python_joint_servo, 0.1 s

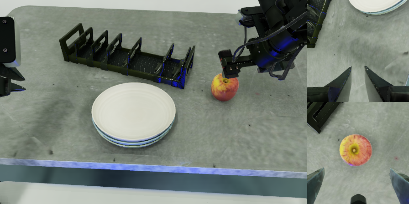R joints 21 78 54 -35 2 3, 320 -193 123, 47 14 -87, 29 -96 1, 88. L joints -7 37 43 -60 6 72, 189 263 169, 54 -18 -82, -83 -22 -50, 16. Camera -150 2 474, 71 2 -70, 5 -100 2
right.servo_j([0.358, 1.354, 0.936, -0.609, 0.034, 0.045])
right.gripper.move(0.088)
left.servo_j([-0.115, 0.651, 0.748, -1.039, 0.110, 1.254])
left.gripper.move(0.016)

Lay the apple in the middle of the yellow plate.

right.servo_j([0.360, 1.358, 0.946, -0.611, 0.038, 0.053])
left.servo_j([-0.004, 0.652, 0.707, -0.985, 0.200, 1.330])
left.gripper.move(0.017)
